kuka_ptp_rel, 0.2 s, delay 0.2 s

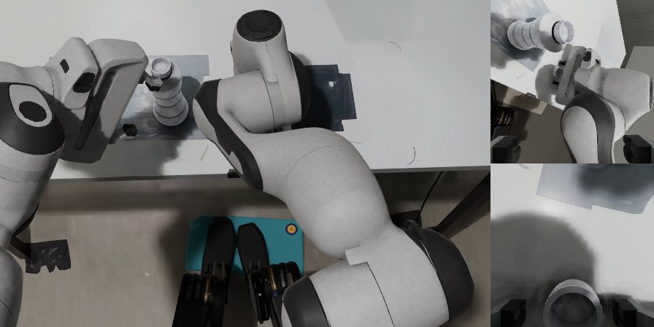R joints 24 47 -8 -80 6 125 -45, 691 -25 17, -2 -2 -100, 97 26 -3, 68. L joints -5 -2 8 -122 -60 119 45, 568 157 278, 23 -74 -63, 47 -48 74, 78. Camera 139 7 1127, 37 0 -93, -1 -100 0

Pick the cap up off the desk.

R: PTP_REL {A1 -0.10, A2 -0.14, A3 0.19, A4 -0.17, A5 -0.51, A6 0.10, A7 0.31}
R: GRIP(55.6)
